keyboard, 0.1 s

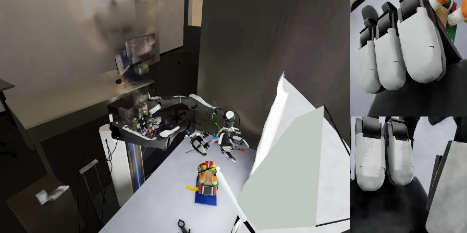R 196 919 1024, 15 28 -95, -36 -88 -32, 26, tips 33 101 75, 35 48 79, 22 77 10, 38 76 -3, 52 74 -17. L 385 815 911, 71 51 -48, -70 50 -51, 89, tips 27 -126 77, 28 -11 81, 21 -71 12, 35 -70 -1, 51 -70 -13. Camera 1092, 0 53 85, 100 0 0

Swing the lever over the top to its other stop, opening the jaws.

R> a2 f11 w5 k2 q2 j1 z6 L> z5
